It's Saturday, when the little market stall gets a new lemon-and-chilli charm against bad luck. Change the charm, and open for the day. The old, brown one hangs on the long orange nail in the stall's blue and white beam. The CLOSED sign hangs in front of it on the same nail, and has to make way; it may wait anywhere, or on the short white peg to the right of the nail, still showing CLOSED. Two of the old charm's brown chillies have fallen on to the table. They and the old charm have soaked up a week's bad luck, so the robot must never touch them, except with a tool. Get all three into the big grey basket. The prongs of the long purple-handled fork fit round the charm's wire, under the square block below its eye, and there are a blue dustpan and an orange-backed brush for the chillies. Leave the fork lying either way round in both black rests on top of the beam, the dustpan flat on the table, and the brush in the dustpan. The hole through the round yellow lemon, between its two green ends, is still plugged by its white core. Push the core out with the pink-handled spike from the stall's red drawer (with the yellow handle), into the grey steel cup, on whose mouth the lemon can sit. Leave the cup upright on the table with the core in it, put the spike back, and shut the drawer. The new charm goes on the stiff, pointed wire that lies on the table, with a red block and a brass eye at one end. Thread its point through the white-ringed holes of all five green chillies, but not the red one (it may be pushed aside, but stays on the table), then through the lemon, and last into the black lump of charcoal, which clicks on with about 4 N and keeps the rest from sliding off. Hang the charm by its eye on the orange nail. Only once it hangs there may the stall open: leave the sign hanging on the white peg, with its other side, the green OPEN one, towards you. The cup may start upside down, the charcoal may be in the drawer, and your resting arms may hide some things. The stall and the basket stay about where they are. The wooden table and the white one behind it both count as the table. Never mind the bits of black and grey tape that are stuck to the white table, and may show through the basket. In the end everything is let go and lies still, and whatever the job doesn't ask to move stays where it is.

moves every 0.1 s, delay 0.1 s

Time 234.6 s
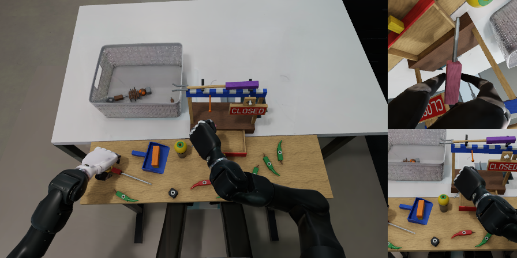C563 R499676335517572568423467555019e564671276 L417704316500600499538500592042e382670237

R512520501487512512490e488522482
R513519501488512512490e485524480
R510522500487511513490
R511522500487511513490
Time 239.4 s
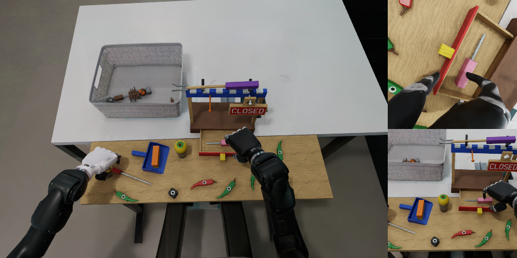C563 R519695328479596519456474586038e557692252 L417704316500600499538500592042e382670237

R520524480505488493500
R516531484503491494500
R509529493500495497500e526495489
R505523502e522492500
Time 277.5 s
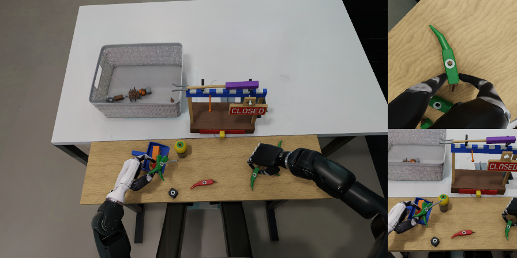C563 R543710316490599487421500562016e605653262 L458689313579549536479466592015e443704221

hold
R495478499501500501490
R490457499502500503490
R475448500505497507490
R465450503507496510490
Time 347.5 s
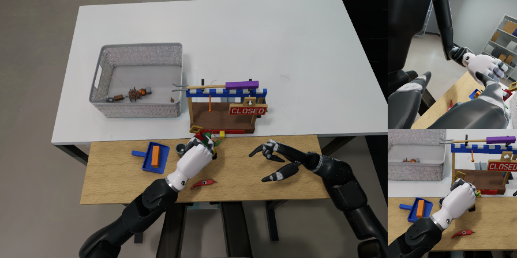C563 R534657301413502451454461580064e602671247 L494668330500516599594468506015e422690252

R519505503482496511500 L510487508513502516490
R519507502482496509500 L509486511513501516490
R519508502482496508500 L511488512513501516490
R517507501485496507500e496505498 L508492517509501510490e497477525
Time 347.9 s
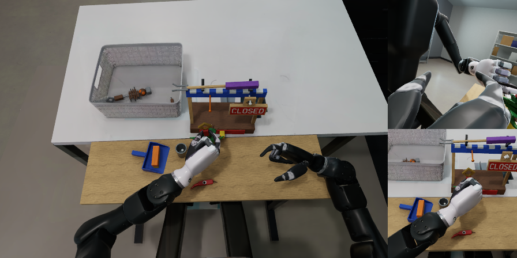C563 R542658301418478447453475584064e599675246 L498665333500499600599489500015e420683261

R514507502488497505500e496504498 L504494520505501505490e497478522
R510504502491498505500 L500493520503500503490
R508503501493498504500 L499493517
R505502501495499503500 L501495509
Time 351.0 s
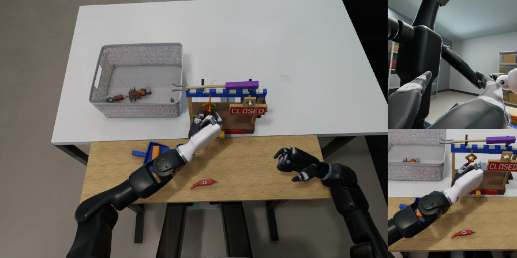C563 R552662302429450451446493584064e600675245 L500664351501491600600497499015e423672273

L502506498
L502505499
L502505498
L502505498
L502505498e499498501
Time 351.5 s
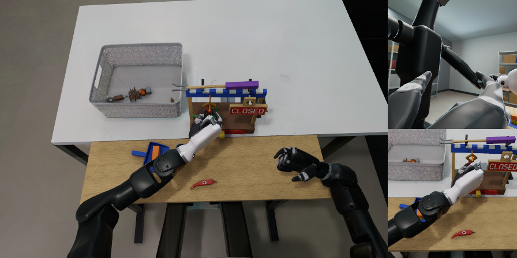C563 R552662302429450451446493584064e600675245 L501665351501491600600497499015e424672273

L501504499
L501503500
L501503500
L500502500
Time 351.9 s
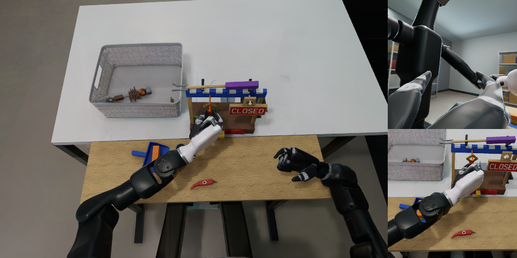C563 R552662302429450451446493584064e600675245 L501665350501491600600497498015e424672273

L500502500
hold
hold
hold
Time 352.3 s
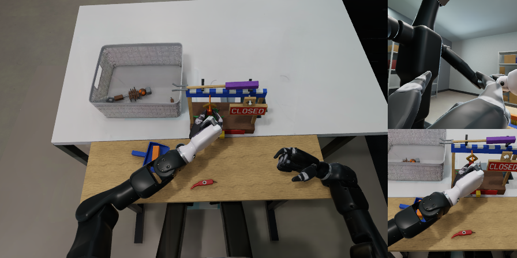C563 R552662302429450451446493584064e600675245 L501665350502491600600497498015e424672273

L500501499500500500526
L500501499500500500526
L500501500500500500515
L499497501
L499497501
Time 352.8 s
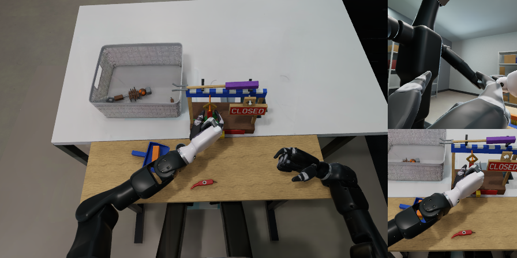C563 R552662302429450451446493584064e600675245 L501667350502491600600498498031e423672273

L500497500
L500498500
hold
hold
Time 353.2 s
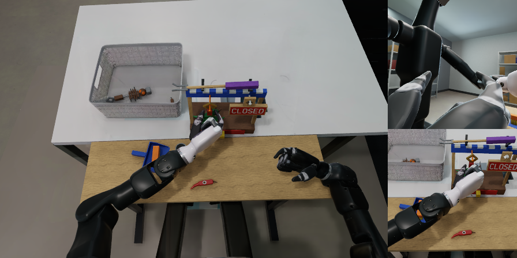C563 R552662302429450451446493584064e600675245 L501666350502491600600498498031e423672273

hold
hold
hold
L499498487
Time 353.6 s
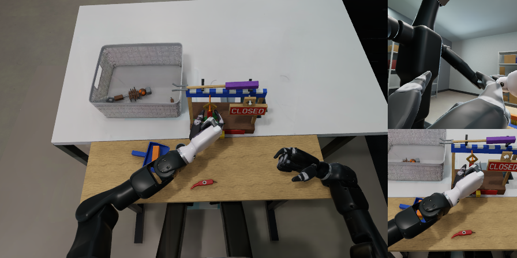C563 R552662302429450451446493584064e600675245 L501666350502491600600498498031e423672273

L499497474
L512494475496500501506
L524493483491500502506
L534487493491502501509
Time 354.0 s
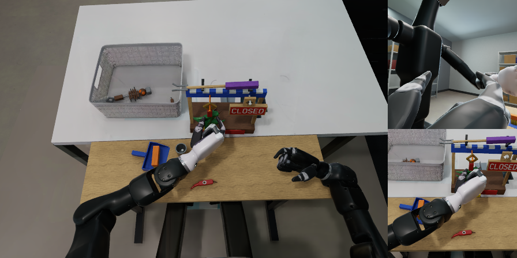C563 R552662302429450451446493584064e600675245 L503666343501496600600499499033e423673272

L541480499492503499507
L535482503493501499505
L534482503494501500508e526473522
L532485503493501501507e523469523
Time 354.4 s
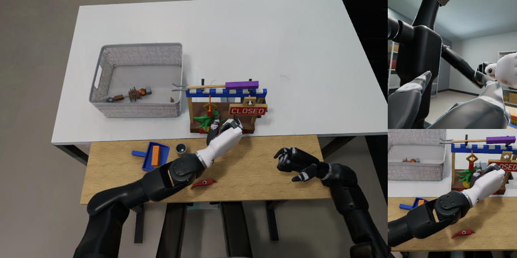C563 R552662302429450451446493584064e600675245 L516662343502510599600498498040e432669277

L529482504496501501500
L524484503498501500500
L519490504497501501506e514478512
L514495505497501501506e510476512
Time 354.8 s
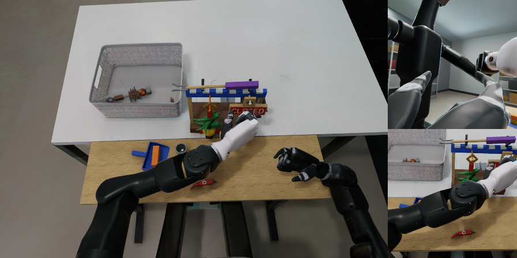C563 R552662302429450451446493584064e600675245 L525658344503518598600498497044e440660283

L510491507
L508492506500500500500
L509496504
L510497503498500500500e507484506
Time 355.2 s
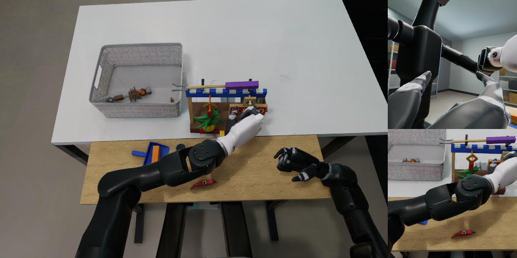C563 R552662302429450451446493584064e600675245 L528657347503520598600499497046e443655286

L510497503e506482507
L507493504500501501500
L504495503
L503498500
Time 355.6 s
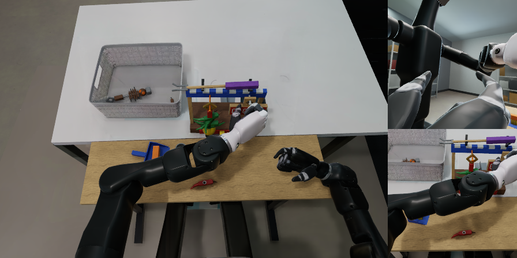C563 R552662302429450451446493584064e600675245 L530656348503523597600499497046e445651288

L502499499
L502500499
L502500499
L502500499
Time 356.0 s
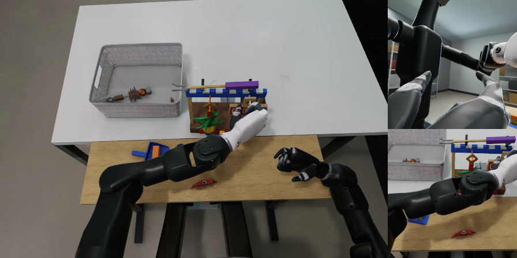C563 R552662302429450451446493584064e600675245 L531655348503523597600499497046e445650288

L502500499
hold
hold
hold
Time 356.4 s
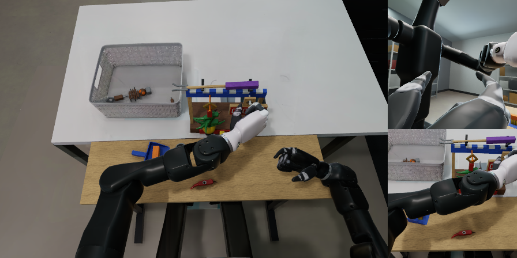C563 R552662302429450451446493584064e600675245 L531655348503523597600499497046e445650288

hold
hold
hold
hold
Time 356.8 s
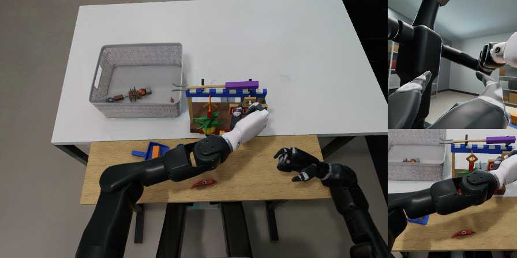C563 R552662302429450451446493584064e600675245 L531655348504523597600499497046e445650288

hold
hold
hold
hold
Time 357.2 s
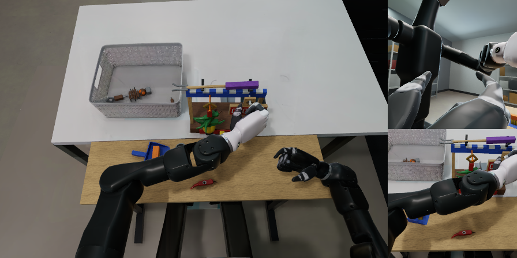C563 R552662302429450451446493584064e600675245 L531655348504523597600499497046e445650288

hold
hold
hold
hold
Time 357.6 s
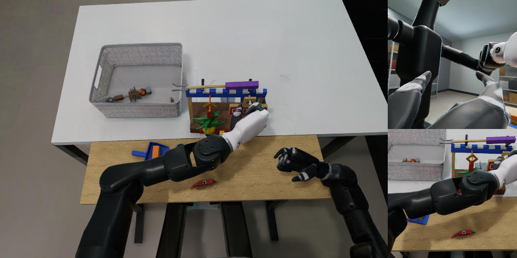C563 R552662302429450451446493584064e600675245 L531655348504523597600499497046e445650288

hold
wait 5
L500501505
L500502508
L500501509
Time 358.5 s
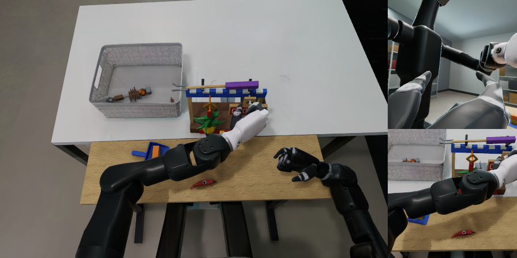C563 R552662302429450451446493584064e600675245 L531656349504523597600499496046e445650288

L501500508
L501500508
L501500508
L500500508e503493502
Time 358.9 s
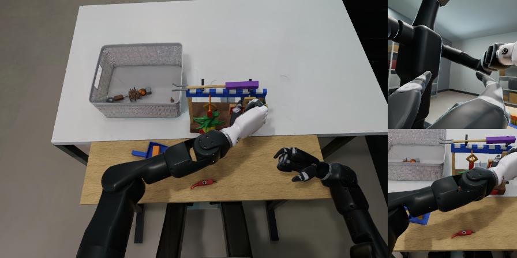C563 R552662302429450451446493584064e600675245 L531657352504524597600499496046e446649288

L500499505e502493502
L500498502502499501460
L499498501501499500460
L500499501500500500472
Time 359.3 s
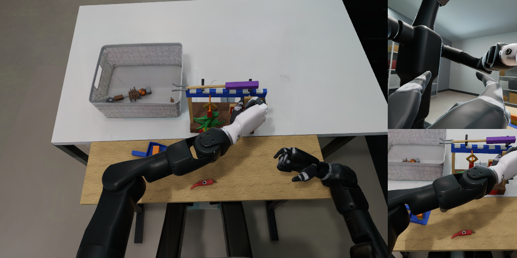C563 R552662302429450451446493584064e600675245 L531657354503523597600499497033e447648289

L500499501501500500472
L500499500501500500472
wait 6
L499495495
L500490490
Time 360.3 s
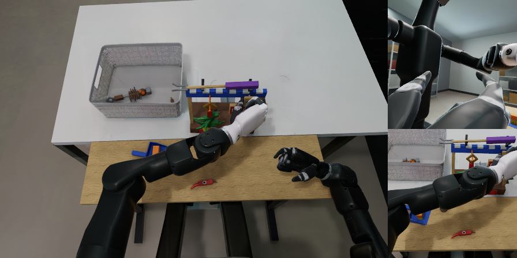C563 R552662302429450451446493584065e600675245 L532657354503522597600499497033e447648289

L499492482
L497496478
L495497473496502496490
L494497471492504493490
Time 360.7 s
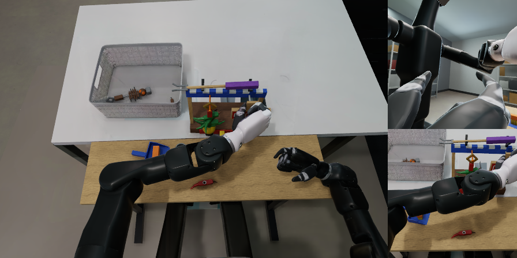C563 R552662302429450451446493584065e600675245 L533653346505522597600498496033e445648289

L488498481489505490490e478505498
Re504495500 L486497489488505487490e477506497
Re505495501 L485494494488505486490
L486494493488505486490
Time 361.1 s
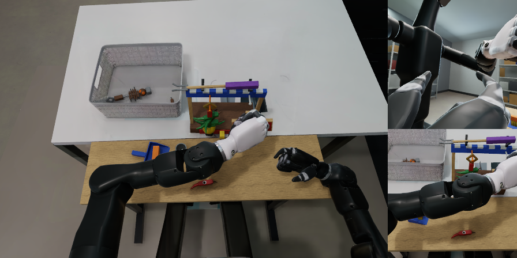C563 R552662302429450451446493584065e600674245 L530651337517535592598481489033e438650288

L486495493488505486490
L486496492488505485490
L486496493488505485490
L486497492487506486490
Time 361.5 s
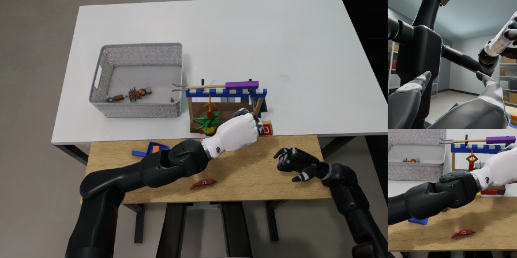C563 R552662302429450451446493584065e601674245 L527649334533545583591460486033e431655285

L487496492487506486490
L487495492488505486490
L487496491488505486490
L488497491488506486490
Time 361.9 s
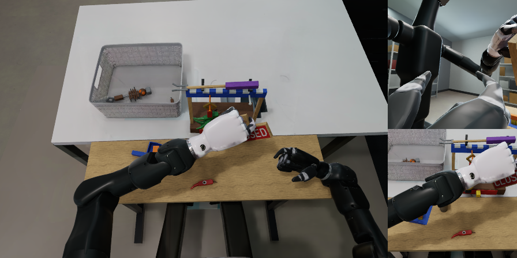C563 R552662302429450451446493584065e601674246 L523646330549550571579440488033e426659282

L488497491488506486490
L488497491487506486490
R486497505 L489498491488506487490
R473494510499499499500 L490498491490506488490
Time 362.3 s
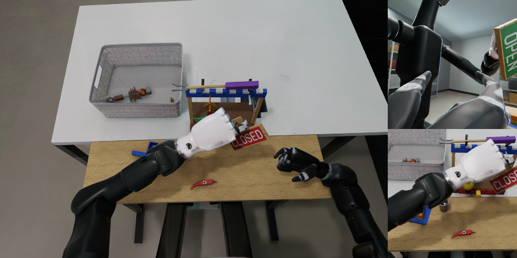C563 R552662302428450452447494585065e601674246 L519643326565549558564423494033e423665278

R473492508500497499500 L492499493492504491490
R470492508500497499500 L492498494492504491490
R467492510500497499500 L492496492491505489490
R471492507500497500500 L493497493493504491490
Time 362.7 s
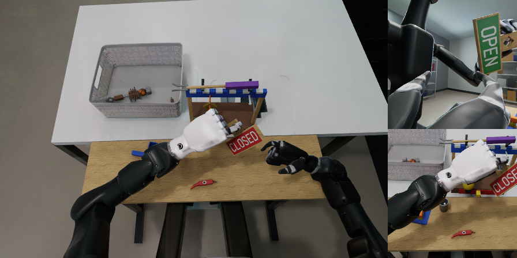C563 R542660307427451452447496585065e598674250 L517642323575545547552414500033e422669275

R471491508500497500500 L493498493492504491490
R471493508499497499500 L493497492492505490490e493503495
R472492507500497499500 L493497493493504491490e492502496
R481494503 L495499497496502496490
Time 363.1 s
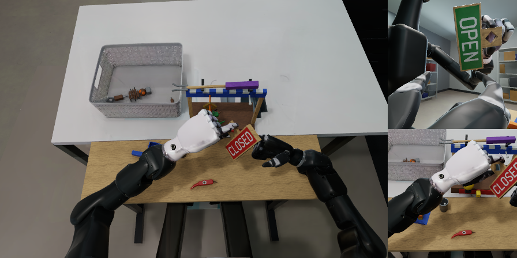C563 R532657311428451451445497583065e594674255 L515640320584539538540408507033e421671272

R485494500 L495498497497502496490
R485495498 L496497496496502494490
R485495496 L496499496496502495490
R488496496 L497498496497502496490e495500498
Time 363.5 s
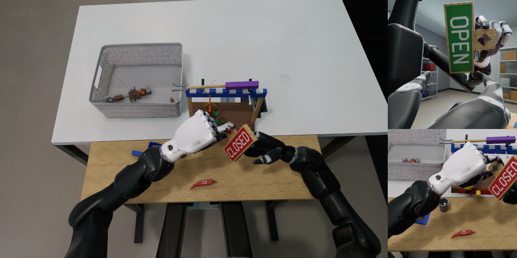C563 R526655312428451450445497583065e592674257 L513640320586537535535407511033e419672271

R490497497 L497497496497503496490e495498500
R491497498 L497498497498502497490
R491497498499498499500 L497498498498501497490
R491497497 L497499497498502497490
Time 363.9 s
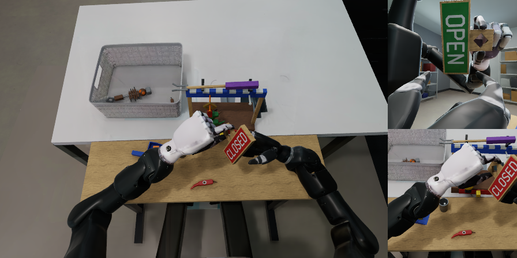C563 R523654311428451450444497583065e591675257 L513640319589534531531406514033e419672271

R492497497 L497498497498502497490
R495499498 L498498498
R497500498 L498499499e496497501
R497501499 L499499499e496496501
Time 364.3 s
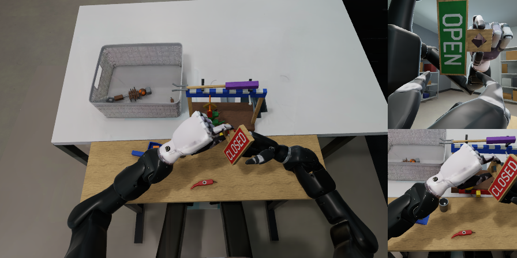C563 R521653311429451450443498582065e591675258 L512639318590532529528405516033e419673270

R498501499
R498501499 L499498500
R498501498
R498500499
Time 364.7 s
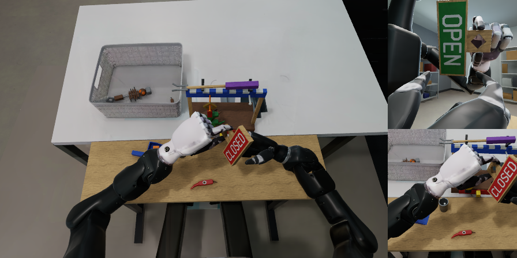C563 R521653311429452450443498582065e590675258 L512640318590532529528405516033e418672270

R499500499
hold
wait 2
R495498497499500501494
R491496494499500502494
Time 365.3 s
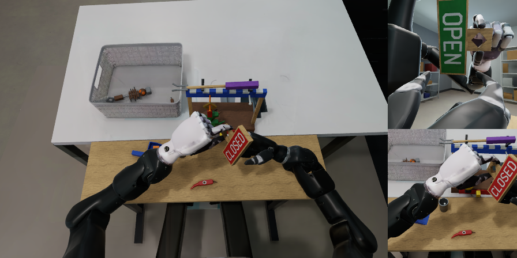C563 R520652310429452449443498582065e590675258 L512639318590532529528405516033e418672270

R491495493
R494498495499500502500
R496498496
R496498496
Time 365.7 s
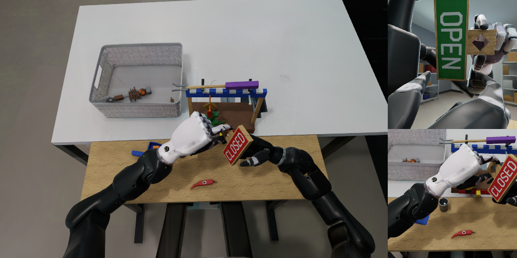C563 R516651309430450449443497582064e589676257 L512639318590532529528405516033e418672270

R495498496
R495497496
R495497496
R498499497499500500460
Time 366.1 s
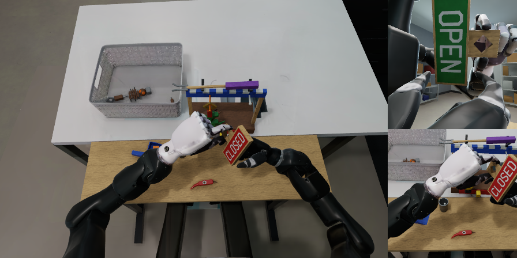C563 R514649307430450449443497582064e589676257 L512639318590532529528405516033e418672270

R500501498499500500460
R500501500499500500460
R501501500499500500460
R501502500499500500460
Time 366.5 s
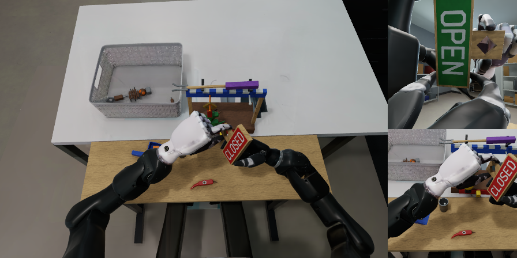C563 R514649306430450449443497582046e589676257 L512639318590532529528405516033e418672270

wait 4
L500500500500500500520
L500500500500500500520
L500500499500500500515
R500498501 L500500501500500500505
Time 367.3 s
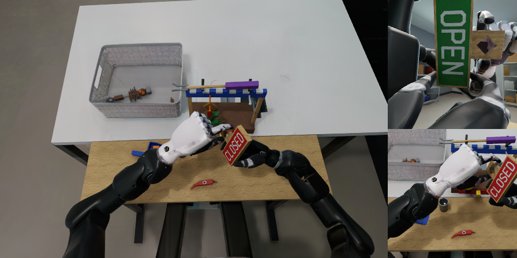C563 R514649306430449450442498582046e589677256 L512639318590532529528405516042e417672270

R500498501
R500498501
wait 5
L486496496
L472492491
L474493493
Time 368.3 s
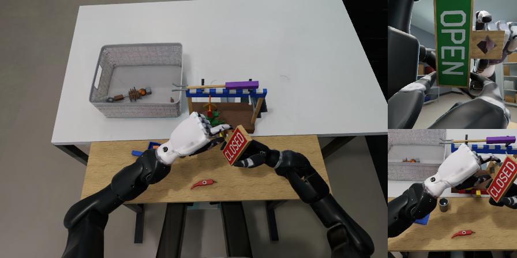C563 R514649306430449450443498582046e589677256 L510638317591531528528405515043e415672270

L471503497
L467511496
L461514496
R502501502503504497490 L459513498
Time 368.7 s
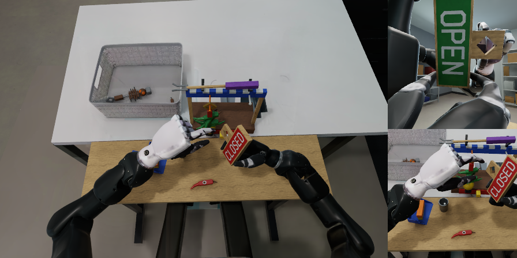C563 R514649306430449450443498582046e589677256 L498637314591530528527405514043e406670265

R504502504506507495490 L460514498e464488480
R506501504507508495490 L460515498e464485480
R506500503505506496490 L473513500499498503500
R506501503505505496490 L473512500499498502500
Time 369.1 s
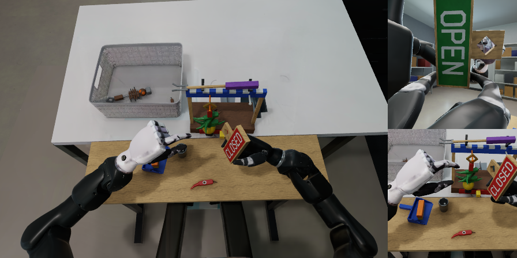C563 R514650308423457453449496586046e591676256 L484640313591530529527405514043e394667258

R506502504507507495490 L468512496
R506502505507509494490 L461515497e471482481
R505501502504506496490 L472512500498498501500e477480489
R505501502505505497490 L472512500498498503500
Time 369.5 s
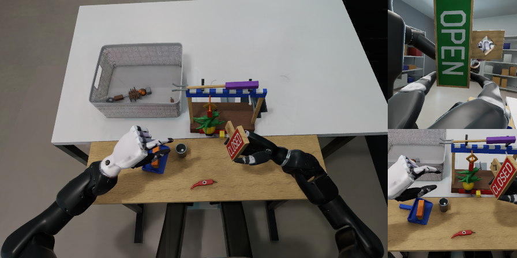C563 R516651310416466457457492590046e593675255 L473644311591529529526405514043e386662253

R506503504507507495490 L467510498
R507502505507508494490 L461512498
R505501503504505497490 L473511500499499504500e481454502
R505500502505505497490 L473504501501499504500e487453507
